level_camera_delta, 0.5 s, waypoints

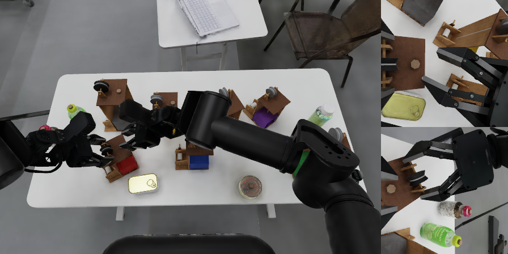R -209 681 285, -80 60 -1, 0 1 100, 35. L -274 701 256, 49 83 27, 49 -1 -87, 62. Camera 875, -2 90 43, 100 2 0

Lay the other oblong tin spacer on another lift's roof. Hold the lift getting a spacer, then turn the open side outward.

R557454527500521487550 L440488499501533499459
